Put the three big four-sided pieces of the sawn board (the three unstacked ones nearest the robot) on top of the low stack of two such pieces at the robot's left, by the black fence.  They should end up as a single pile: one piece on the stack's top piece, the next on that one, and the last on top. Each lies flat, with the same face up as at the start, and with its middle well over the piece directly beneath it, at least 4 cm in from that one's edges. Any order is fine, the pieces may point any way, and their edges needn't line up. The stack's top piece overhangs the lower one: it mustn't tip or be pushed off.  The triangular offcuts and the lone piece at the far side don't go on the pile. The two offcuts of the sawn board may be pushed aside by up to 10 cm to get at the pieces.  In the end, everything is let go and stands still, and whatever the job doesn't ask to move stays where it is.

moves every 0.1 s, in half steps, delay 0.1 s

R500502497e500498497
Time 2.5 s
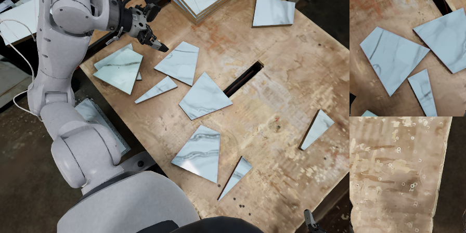C576 R625654200549561562579497439121e549664118 L495614346581555519523500403121e399632296

R503504489496500499500e501492490
R509510476490500499500e504484479
R513514463484500499500e506474467
R517516450479502499500e507464457
R518516440474500498500e510452449
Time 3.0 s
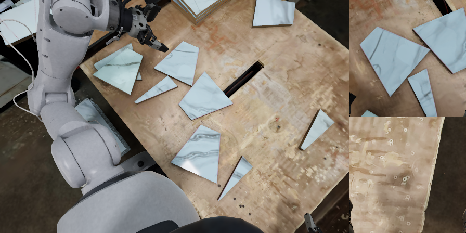C576 R627656195550565557579493440121e550660114 L495614346581555519523500403121e399632296

R520514433470498496500e511442445
R522510427466498495500e514430442
R524504426463498495500e518418443
R525496427460496495500e521406449
R525486433457492495500e526396456
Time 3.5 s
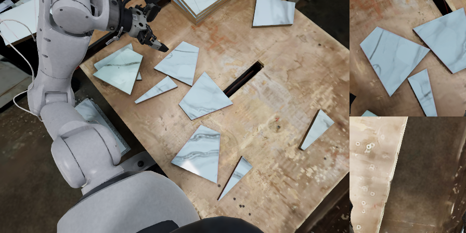C576 R632659179551577539580475446121e553645101 L495614346581555519523500403121e399632296

R525478441456490494500e530388465
R526470453455488493500e535380478
R523464470455484493500e539374493
R521460492453480494500e544370512
R516460515453478494500e549372533
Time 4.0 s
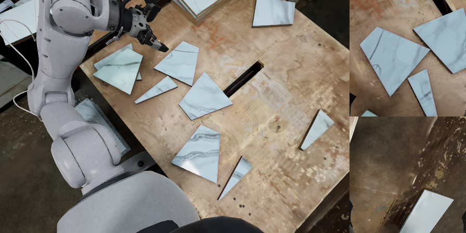C576 R637653168552584515583455467121e561617096 L495614346581555519523500403121e399632296

R511466538455474495500e552376552
R504466556456470497500e551384568
R498472581456466497500e553392589
R485488599458464498500e551406606
R470502615460462501500e547422619
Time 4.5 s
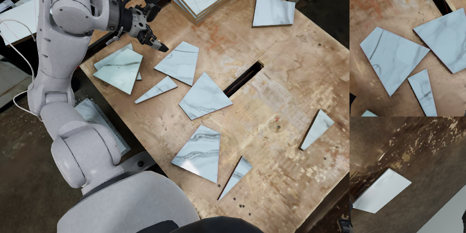C576 R638645180553585496585448507121e573590111 L495614346581555519523500403121e399632296

R455516626463458504500e541438631
R440530633463456507500e536452639
R423544636466456509500e528468645
R406556637469456509500e519484648
R393564630472458512500e509498644
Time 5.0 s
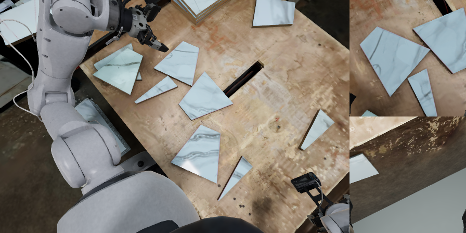C576 R624651211551586490577460550121e581577142 L495614346581555519523500403121e399632296

R380572620473458513500e501510639
R373572608476458513500e492518630
R364574594479460516500e485526621
R362570578482462516500e479530609
R364564564482466516500e476532598
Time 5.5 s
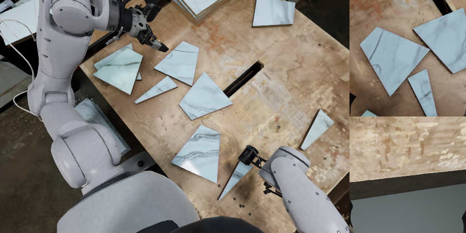C576 R594668237544589488558482579121e581580173 L495614346581555519523500403121e399632296

R371558551485470516500e472532587
R384548541488474513500e472530573
R397540529489478512500e473526560
R416532522493482510500e477522547
R440522514495486509500e484516532
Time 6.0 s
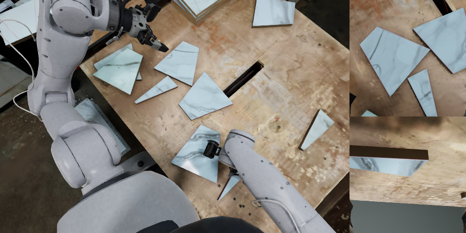C576 R566680247536593487540497592121e575586191 L495614346581555519523500403121e399632296

R462514508496492504500e489510520
R483506503e495506509
R494502500
hold
hold
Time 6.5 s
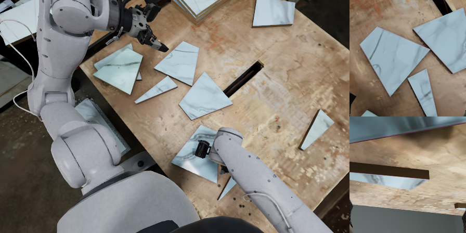C576 R560682248534593487536500593121e573588195 L495614346581555519523500403121e399632296

hold
R499504501500498500489
R497508503500498500489
R496512502500500500492e479476513
R496510502e472464515
R504502501500500497488
R503506503501500499489
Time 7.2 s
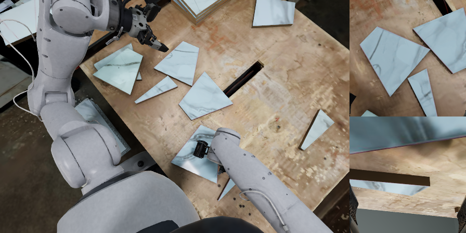C576 R559684248533593487535500594109e570585197 L495614346581555519523500403121e399632296

R500510503500500500492e480482512
R500508500e476476513
R504504501500498497495
R503508500500498497495
R500512500
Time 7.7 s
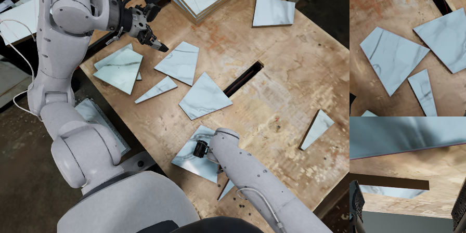C576 R559686249534593487535500594097e567583199 L495614346581555519523500403121e399632296

R499510499
R499508501
R500510503e493498507
R500514500e493500507
R503508500
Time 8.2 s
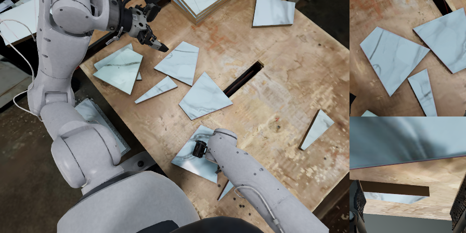C576 R558689249534593487535500594096e566583200 L495614346581555519523500403121e399632296

R503506500
R501510501
R500514500
R500510500
R500508500
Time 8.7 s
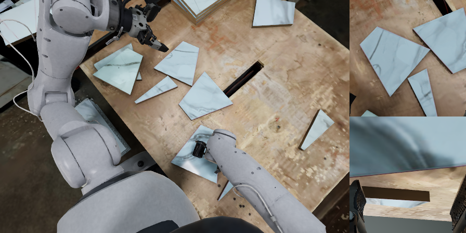C576 R559691249534593487535500594096e566584201 L495614346581555519523500403121e399632296

R501508501
R500510500
R500510500
R500510500
R501510501
